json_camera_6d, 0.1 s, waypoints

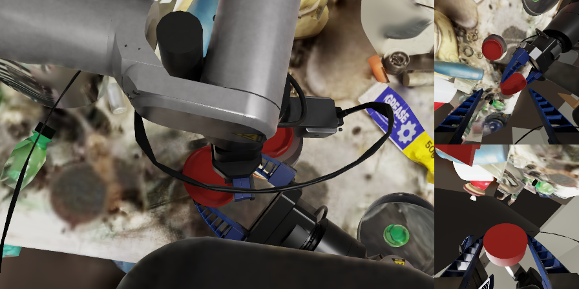R -1 47 723, -81 -59 4, -55 78 29, 87. L 19 2 658, -1 24 97, 12 96 -24, 101. Camera 928, 0 -24 -97
{"right": {"position": [-0.001, 0.047, 0.723], "rotation": [0.206, -0.213, 0.955, -0.550, 0.782, 0.293], "gripper": 0.087}, "left": {"position": [0.019, 0.002, 0.658], "rotation": [0.992, -0.117, 0.037, 0.122, 0.963, -0.241], "gripper": 0.101}}

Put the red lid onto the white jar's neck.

{"right": {"position": [0.009, 0.044, 0.733], "rotation": [0.491, -0.581, 0.649, -0.314, 0.577, 0.754], "gripper": 0.046}, "left": {"position": [0.043, -0.024, 0.663], "rotation": [0.963, 0.263, -0.056, -0.268, 0.935, -0.233], "gripper": 0.102}}
